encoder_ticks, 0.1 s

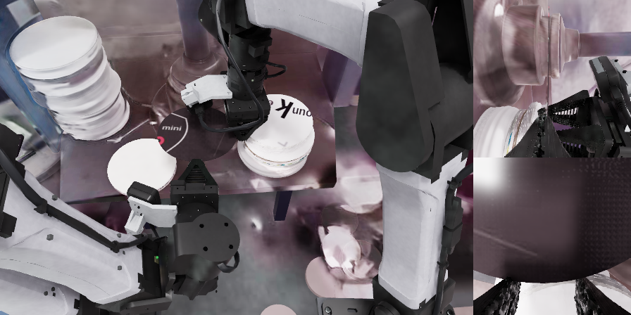R joints 35 115 101 -76 -5 -67, 305 1 106, -6 7 -100, 98 20 -5, 40. L joints -76 83 8 56 -81 -105, 212 72 118, 99 9 -7, 7 -7 99, 1. Camera -82 -3 552, 58 2 -81, 2 -100 -1
2442,3355,3193,1183,1992,1282,40,1187,2994,2138,2685,1125,855,1

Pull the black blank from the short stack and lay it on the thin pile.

2441,3357,3269,1101,2019,1287,40,1195,2795,2121,2349,1133,765,0
